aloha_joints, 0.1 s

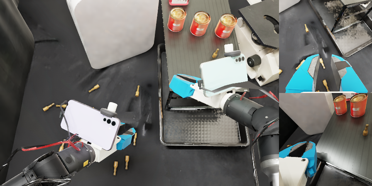R joints -7 71 -55 54 48 90, 380 -138 223, 65 50 -57, 34 -86 -37, 5. L joints -49 63 -47 9 38 104, 246 7 148, 48 -46 -74, -47 -85 22, 25. Camera 47 -20 886, 40 -1 -92, 1 -100 2
[-0.854, 1.101, -0.826, 0.159, 0.667, 1.807, 0.18, -0.115, 1.241, -0.966, 0.937, 0.834, 1.575, 0.04]

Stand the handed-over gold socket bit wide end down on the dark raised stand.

[-0.866, 1.160, -0.795, 0.178, 0.646, 1.670, 0.18, -0.130, 1.281, -1.035, 0.860, 0.757, 1.607, 0.00]
